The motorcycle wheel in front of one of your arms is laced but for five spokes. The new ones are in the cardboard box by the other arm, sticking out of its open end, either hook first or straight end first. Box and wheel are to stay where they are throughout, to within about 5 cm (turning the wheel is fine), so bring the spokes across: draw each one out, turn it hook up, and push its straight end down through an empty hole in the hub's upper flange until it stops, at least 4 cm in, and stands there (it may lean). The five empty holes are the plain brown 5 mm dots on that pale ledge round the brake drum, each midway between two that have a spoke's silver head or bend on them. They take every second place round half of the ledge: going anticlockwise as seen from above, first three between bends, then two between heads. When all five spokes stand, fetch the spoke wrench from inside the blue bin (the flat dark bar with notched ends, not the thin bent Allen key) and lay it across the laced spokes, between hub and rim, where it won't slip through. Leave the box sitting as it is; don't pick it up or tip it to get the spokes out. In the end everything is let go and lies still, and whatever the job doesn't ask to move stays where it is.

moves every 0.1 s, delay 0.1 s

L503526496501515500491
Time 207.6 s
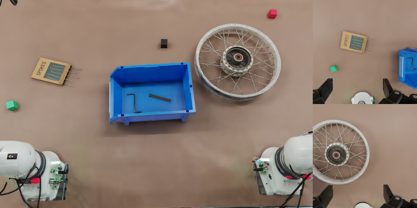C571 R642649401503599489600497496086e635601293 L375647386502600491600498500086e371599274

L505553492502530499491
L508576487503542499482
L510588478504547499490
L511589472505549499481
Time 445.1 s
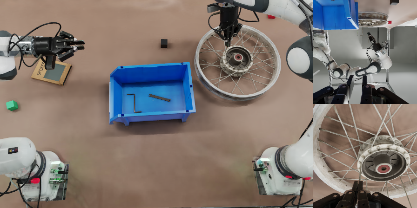C571 R585726401517585450594501534002e615629332 L427693382600500506494500600016e366604297

R503504500 L502499492500504501500
R501503499 L502498494500504501500
L501498497
hold
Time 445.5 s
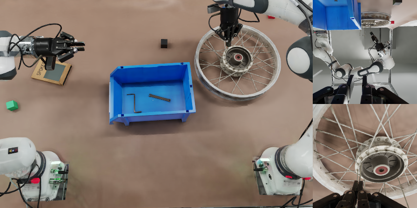C571 R585727401518585451594500535002e615629332 L427693379600500503497500600016e366604297

hold
hold
hold
hold
hold
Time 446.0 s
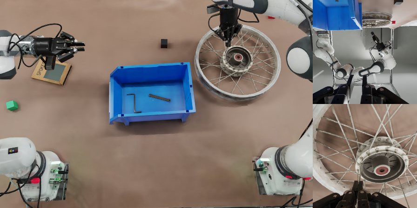C571 R585727401519585451594500535002e615629332 L427693379600501503497499600016e366604297

hold
hold
hold
hold
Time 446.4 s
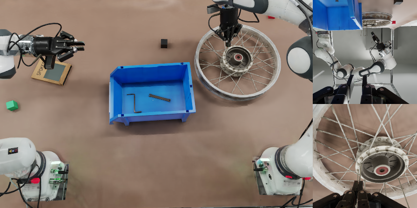C571 R585727401518585451594500535002e615628332 L427692380600501502498499600016e366604297

hold
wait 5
R500503500
R500507501
R500509502
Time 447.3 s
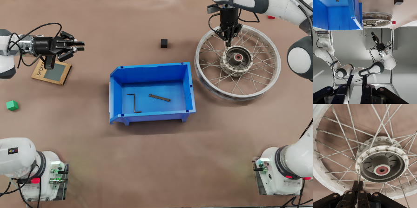C571 R585727401518585451594500535002e615628332 L427692380600501502498500600016e366604297

R500511502
R500510502
R500510503
R500509503
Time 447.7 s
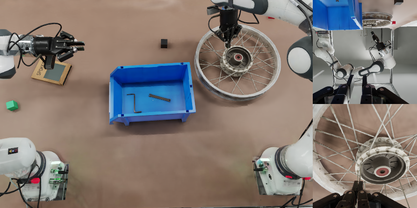C571 R585729401518585451594500535002e615628332 L427692380600501502498500600016e366604297

R499509504
R499508504
R499507504
R499507504
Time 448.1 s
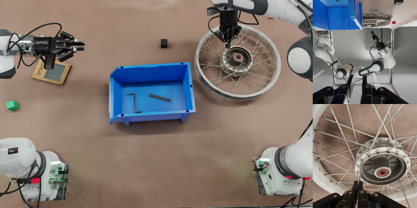C571 R585730401518585451594500535002e615629332 L427693380600501502498500600016e366604297

R499507504
R499506504
R499506504
R499506504
R499506504
R499506504
R499506504
R499504504
R499502504
R499500504
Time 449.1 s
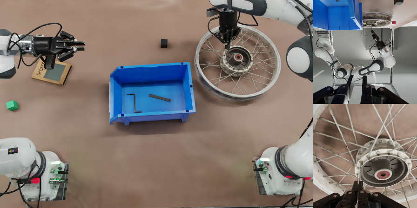C571 R585731401518585451594500535002e615629332 L427693380600501502498500600016e366605297

R499499504
R499499505
R499499506
R498500506
R498500507
R498500507
R498500507
R498501507
R498500506
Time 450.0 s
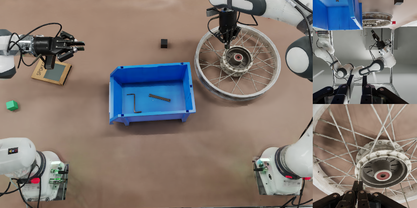C571 R585732401518585451594500535002e615630333 L427693380600501502498500600016e366605297

R498500506
R498499506
R498499507
R498498507
